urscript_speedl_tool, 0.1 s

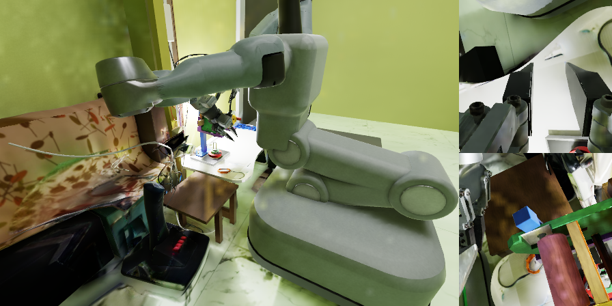R -40 265 1008, -39 70 -60, -69 22 69, 101. L 20 383 876, 59 78 21, -60 59 -54, 23. Camera 567, 0 46 89, 100 1 0

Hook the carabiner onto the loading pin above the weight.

speedl(in_tool([0.000, 0.000, 0.000, 0.00, 0.00, 0.00]), a=5) # right
rq_move(0) # right
speedl(in_tool([0.013, 0.062, 0.045, -0.48, 0.01, 0.60]), a=5) # left
rq_move(201) # left
